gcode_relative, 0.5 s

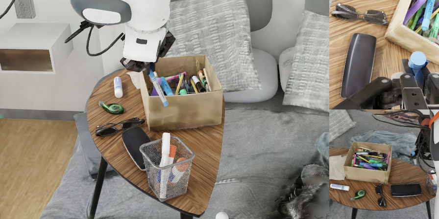R 660 7 249, 0 55 -84, 82 48 31, 10. Camera 656 -1123 820, 3 86 -52, 100 -4 -1

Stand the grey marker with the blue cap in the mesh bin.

G91 G1 X-5.5 Y-54.4 Z-3.4 A3.9 B9.6 C-8.6 S0.5
